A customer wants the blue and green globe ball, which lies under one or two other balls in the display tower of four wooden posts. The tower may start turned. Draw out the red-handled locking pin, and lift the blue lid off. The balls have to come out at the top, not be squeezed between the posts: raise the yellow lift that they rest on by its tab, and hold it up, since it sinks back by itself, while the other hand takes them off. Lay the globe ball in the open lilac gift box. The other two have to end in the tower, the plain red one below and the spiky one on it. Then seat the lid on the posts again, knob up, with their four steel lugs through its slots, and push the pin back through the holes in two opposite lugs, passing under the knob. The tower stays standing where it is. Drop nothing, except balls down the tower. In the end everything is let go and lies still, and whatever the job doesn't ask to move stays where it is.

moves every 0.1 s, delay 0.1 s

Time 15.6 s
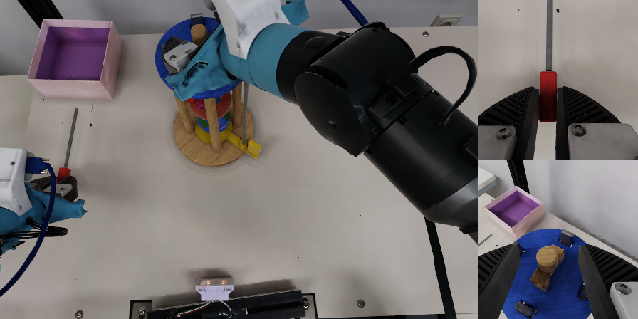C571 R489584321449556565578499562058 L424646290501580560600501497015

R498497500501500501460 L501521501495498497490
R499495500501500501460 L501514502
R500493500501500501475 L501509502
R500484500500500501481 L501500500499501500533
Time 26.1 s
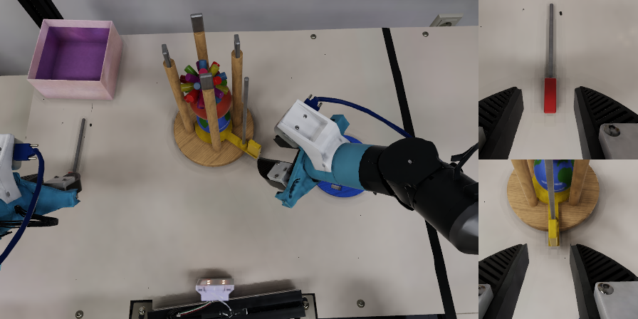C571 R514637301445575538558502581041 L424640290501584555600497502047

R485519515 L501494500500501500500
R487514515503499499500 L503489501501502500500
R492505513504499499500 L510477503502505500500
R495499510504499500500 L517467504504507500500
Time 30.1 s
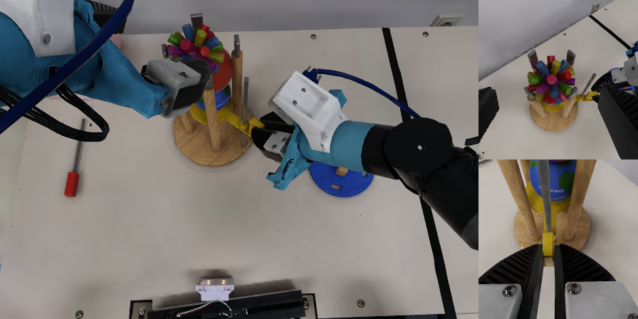C571 R510622306440567543558499581010 L482573308543567561582500442094

R500497500 L504512507
R500496500 L509524515
R500496500 L509523514
R500497501 L512527518500499499500
R500497500 L514528521
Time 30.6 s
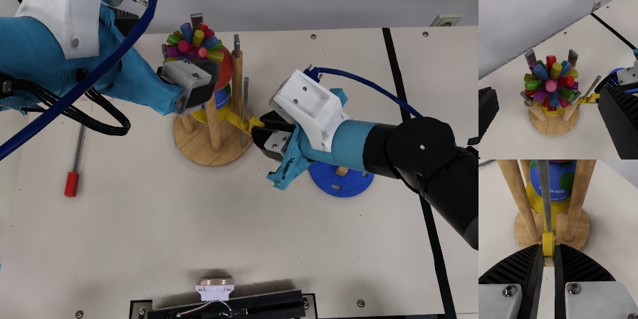C571 R510621306440567543558499582010 L485580312543567560582500442094

R500498500 L513523518
L513522518
L514520517
L512515515
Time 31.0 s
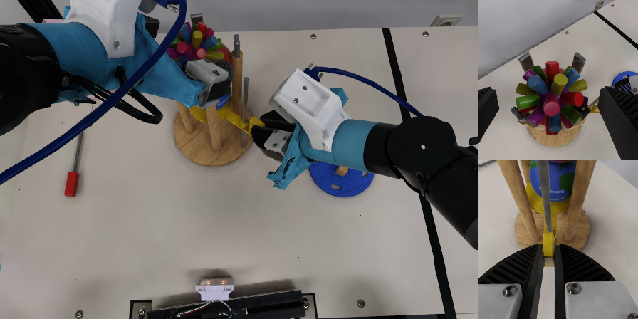C571 R510620306440567543558499582010 L488587318543567561582499443094

L510512511
L506505506
L504500503
L503498501502500499460
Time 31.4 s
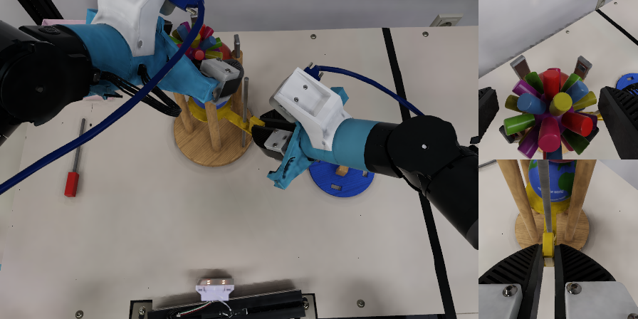C571 R510620306440567543558499582010 L490591321542568560582499443094

L503498501502500499460
L502499501502500499460
L499501501501500500460
L498501501500499500460
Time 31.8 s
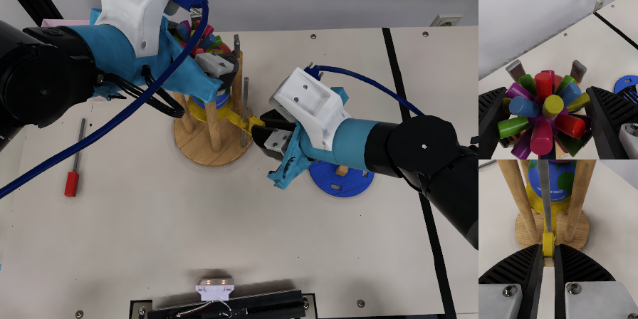C571 R510620306440567543558499581010 L492591321544566561582499442068

L498500501500499500460
hold
L498494501
L499488500
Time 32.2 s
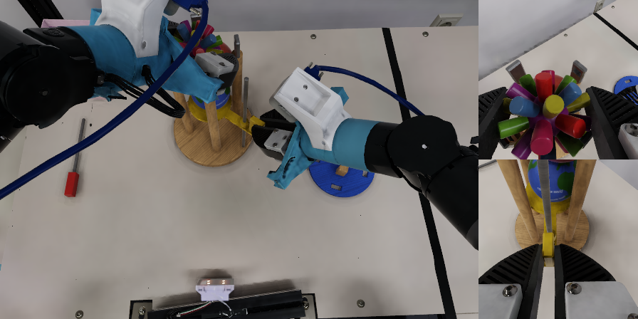C571 R510620306440567543558499581010 L492591321544566561582499443067

L499481500
L499476500
L498475500
L499479500
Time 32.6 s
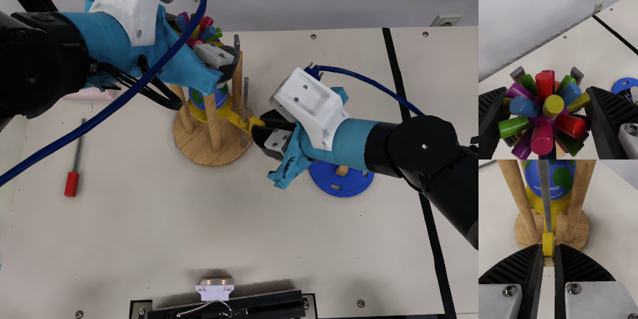C571 R510620306440567543558499581010 L492585321544566561582499443067

L499484500
L499489500
L499489500
L499488500
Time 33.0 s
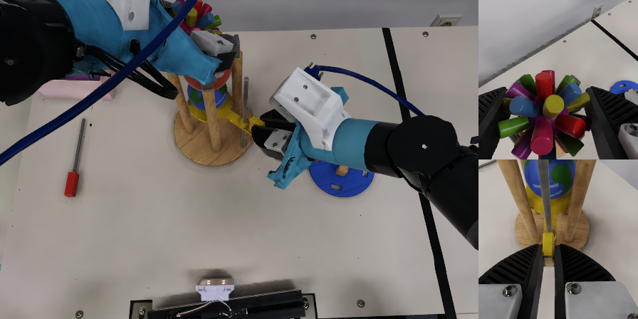C571 R510620306440567543558499581010 L492582321544566561582499443067

L499487500
L498487500
L498490500
L499493500
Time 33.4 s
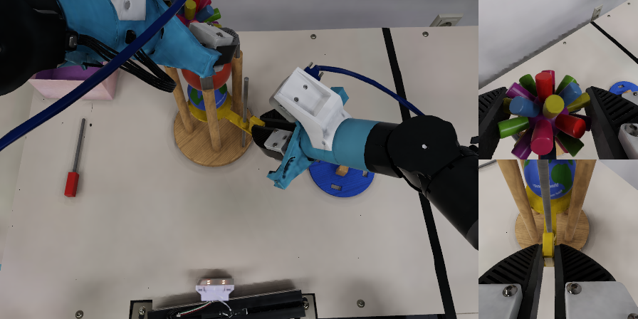C571 R510620306440567543558499581010 L492579320544566561582499443067

L499495500
L499496501
L499496501
L499495500
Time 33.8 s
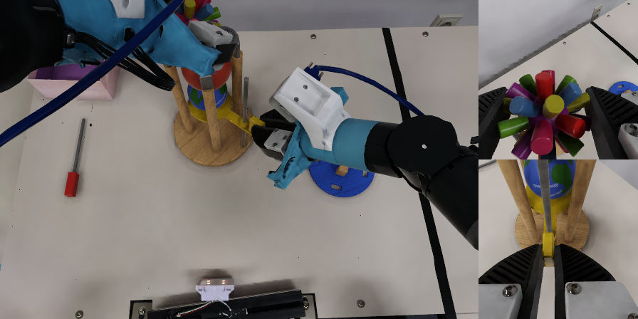C571 R510620306440567543558499581010 L492579321544567561582499443067

L499496500
L499497500
hold
hold
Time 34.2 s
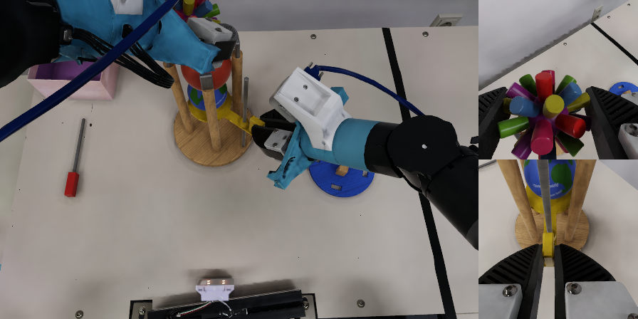C571 R510620306440567543558499581010 L491578321543566561582499443067

hold
hold
L485501498499498501490
L470502496497495502490
L471502495497495502490
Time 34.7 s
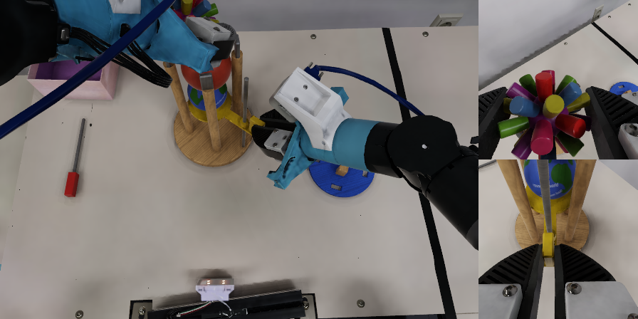C571 R510620306440567543558499581010 L488578321542567561583499445067

L466504493497493502490
L463507492496492502490
L458509491495491502490
L467507493496493502490
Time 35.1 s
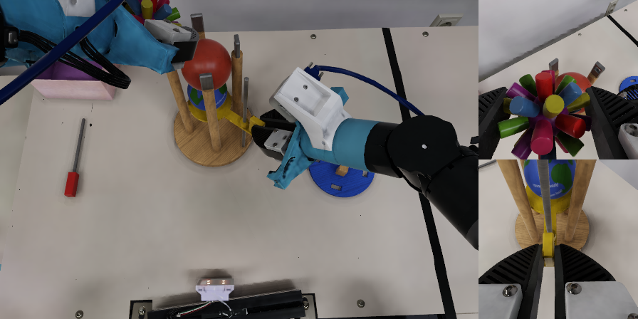C571 R510620306440567543558499581010 L476579319535571562588498452067

L468511493497493502490
L465515493496492502490
L461519492496491502490
L470514496497493501490
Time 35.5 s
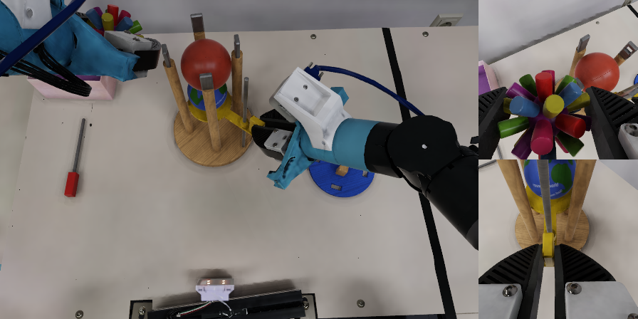C571 R510620306440567543558499581010 L465583317528574561592499460067

R501498500 L473518496497494501490
R501496500 L474523497497493501490
R501495500501500501491 L471529496497492501490
R501496500 L479521498498494500490
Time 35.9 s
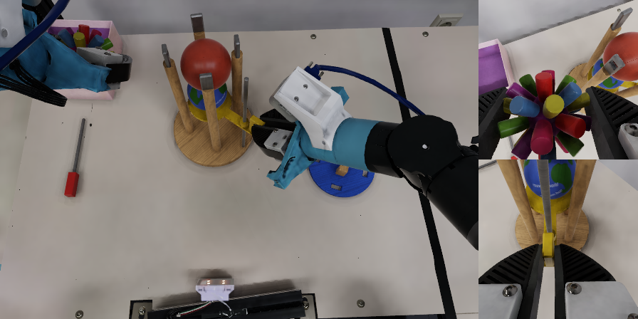C571 R510619306440567544558499581010 L456591315521578559595498468067

R501491500 L483524500498495500490
R501485500501500502491 L486529501498496501490
R501481500 L485537500498496501490
R501485500501500502491 L489528500498497500490
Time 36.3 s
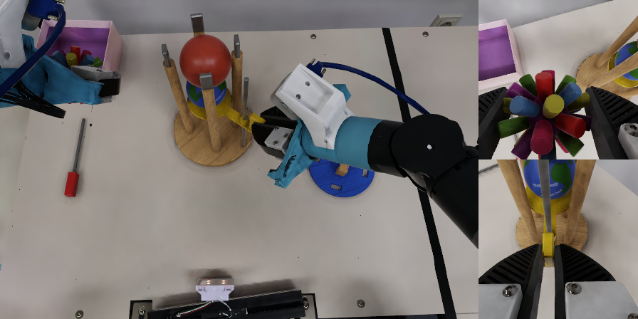C571 R510617306439566544558499581010 L451599315518580558596498473067

R501484500501500502491 L493530501498498500490
R502482500502499502491 L497533502498499500490
R502479500502499503491 L499542502497499501490
R502484500 L500535501497499501490
